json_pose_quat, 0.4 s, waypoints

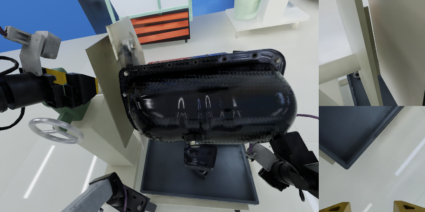R 284 -151 432, 30 8 -95, 86 -44 24, 29. L 188 352 842, 84 1 -54, 1 -100 -1, 94. Camera 45 29 1031, 50 40 -76, 41 -89 -20
{"right": {"position": [0.284, -0.151, 0.432], "rotation": [0.046, 0.835, 0.526, 0.153], "gripper": 0.029}, "left": {"position": [0.188, 0.352, 0.842], "rotation": [0.005, -0.878, -0.003, -0.478], "gripper": 0.094}}

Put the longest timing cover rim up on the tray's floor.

{"right": {"position": [0.260, -0.002, 0.361], "rotation": [0.122, 0.666, 0.714, 0.178], "gripper": 0.028}}
